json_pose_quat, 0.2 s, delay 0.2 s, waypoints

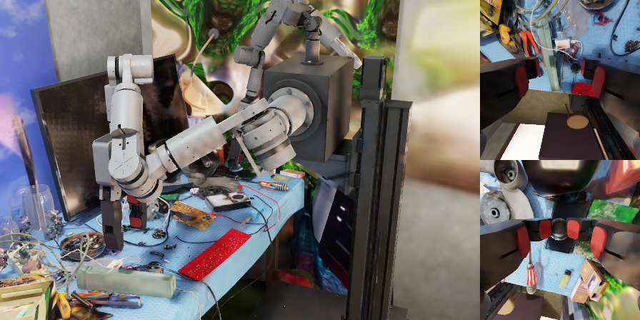R 414 -420 50, 19 10 -98, 14 -99 -7, 8. L 378 430 151, -2 1 -100, 1 -100 -1, 106. Camera -420 1593 866, 35 -87 -34, -93 -37 0
{"right": {"position": [0.414, -0.420, 0.050], "rotation": [0.044, -0.992, -0.068, -0.101], "gripper": 0.008}, "left": {"position": [0.378, 0.430, 0.151], "rotation": [0.005, -1.000, -0.003, 0.010], "gripper": 0.106}}

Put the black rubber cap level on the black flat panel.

{"right": {"position": [0.413, -0.420, 0.045], "rotation": [0.045, -0.990, -0.077, -0.104], "gripper": 0.000}}
